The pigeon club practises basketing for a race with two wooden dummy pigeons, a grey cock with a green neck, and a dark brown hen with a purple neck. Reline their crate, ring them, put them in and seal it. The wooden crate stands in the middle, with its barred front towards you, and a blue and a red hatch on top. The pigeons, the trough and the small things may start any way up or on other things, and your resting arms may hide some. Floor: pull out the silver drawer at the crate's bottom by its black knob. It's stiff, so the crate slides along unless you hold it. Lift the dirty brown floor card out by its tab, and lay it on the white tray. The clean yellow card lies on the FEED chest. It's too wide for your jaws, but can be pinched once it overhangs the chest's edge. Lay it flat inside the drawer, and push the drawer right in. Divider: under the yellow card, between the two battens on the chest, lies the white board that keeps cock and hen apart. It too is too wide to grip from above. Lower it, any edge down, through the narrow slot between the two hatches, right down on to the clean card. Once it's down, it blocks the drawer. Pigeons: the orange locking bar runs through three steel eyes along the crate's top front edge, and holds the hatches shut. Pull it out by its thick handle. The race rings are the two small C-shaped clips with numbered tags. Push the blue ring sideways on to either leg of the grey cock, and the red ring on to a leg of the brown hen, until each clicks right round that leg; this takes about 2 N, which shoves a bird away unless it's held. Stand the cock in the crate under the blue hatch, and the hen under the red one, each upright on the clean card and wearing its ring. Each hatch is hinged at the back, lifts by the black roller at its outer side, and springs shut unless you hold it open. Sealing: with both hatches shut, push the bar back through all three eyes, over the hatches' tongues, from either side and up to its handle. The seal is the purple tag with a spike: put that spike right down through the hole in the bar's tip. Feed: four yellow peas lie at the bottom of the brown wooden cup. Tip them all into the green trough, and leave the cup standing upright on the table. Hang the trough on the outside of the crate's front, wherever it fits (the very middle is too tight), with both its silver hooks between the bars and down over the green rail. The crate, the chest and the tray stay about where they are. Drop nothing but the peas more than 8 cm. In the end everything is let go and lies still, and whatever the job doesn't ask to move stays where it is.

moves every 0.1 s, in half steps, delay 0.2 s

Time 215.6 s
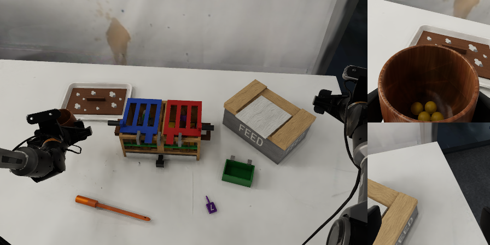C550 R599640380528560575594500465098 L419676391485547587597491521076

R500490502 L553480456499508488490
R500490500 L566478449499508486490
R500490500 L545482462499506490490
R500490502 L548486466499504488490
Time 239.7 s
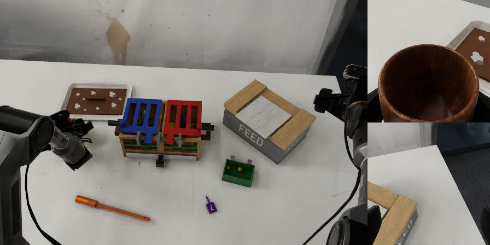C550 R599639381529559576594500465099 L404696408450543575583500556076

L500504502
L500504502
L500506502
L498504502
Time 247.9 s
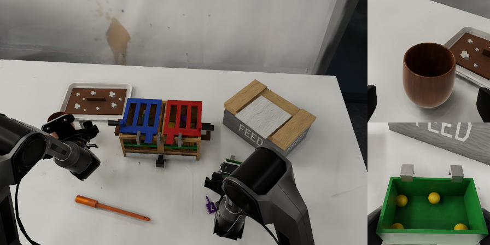C550 R541702368523551583597500474084 L412686395448541575582500557099

R470454496498496500490
R443460492496492500490
R435472491494490502490
R427480490494488502490
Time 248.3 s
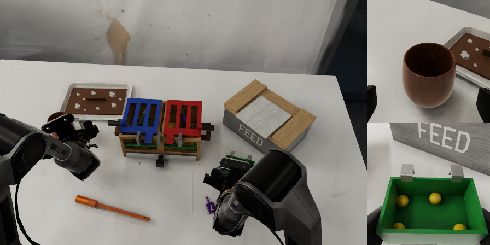C550 R537696369522550584597500475084 L412686395448541575582500557099

R421484488494486502490
R413484489494486502490
R437488491494490502490
R437488491494490502490
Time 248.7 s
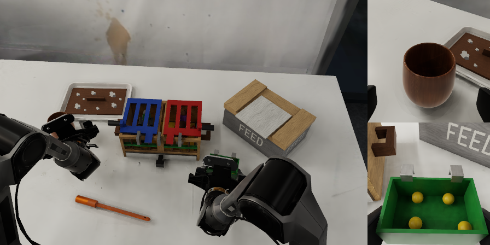C550 R525693368516552584598500482084 L412686395448541575582500557099

R429486490494488502490
R423486490494488502490
R433488489494488502490
R445490492496490500490
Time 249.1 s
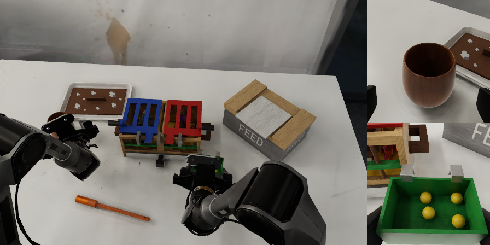C550 R514691367511554583599500487084 L412686395448541575582500557099

R454494496496490500490
R458496497496492500490
R462498497494492500490
R467500495494494500490
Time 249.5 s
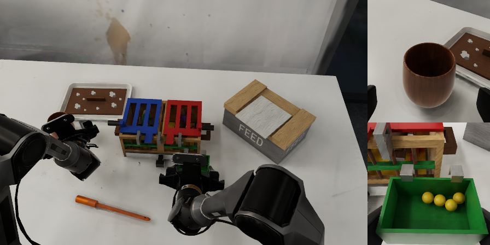C550 R507690367507555583600500491084 L412686395448541575582500557099

R471500494496494500490
R475500494496494502490
R482500499496494502490
R486500505
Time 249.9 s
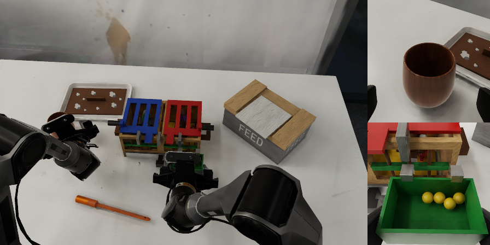C550 R503689367506556583600500493084 L412686395448541575582500557099

R489500509
R490500507
R492500505
R492500501
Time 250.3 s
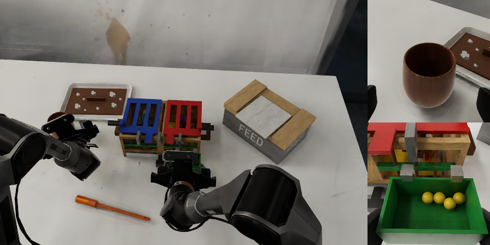C550 R502689368505557582600500494084 L412686395448541575582500557099

R492500499
R492498499
R492498499
R492500499
R492500499
R492498499
R492498499
R492498499
R492498499
R492498499
R492498501
R494498500
R496496500
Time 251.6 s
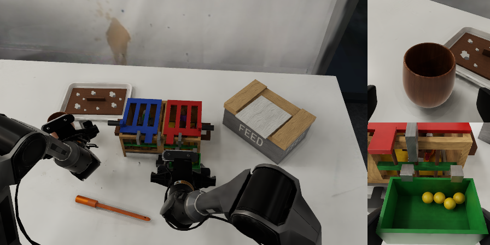C550 R502690368504558582600500495084 L412686395448541575582500557099

hold
hold
R496498502502500500490
R494498502504500498490
R494498502
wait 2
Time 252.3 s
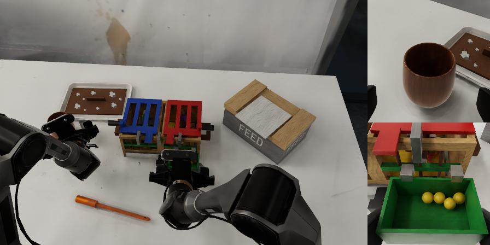C550 R501690369504557582600500495084 L412686395448541575582500557099

hold
hold
hold
hold
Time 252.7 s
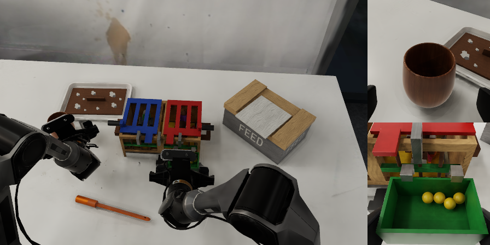C550 R501690369504557582600500495084 L412686395448541575582500557099

hold
hold
R498500502
R498502506498498502490
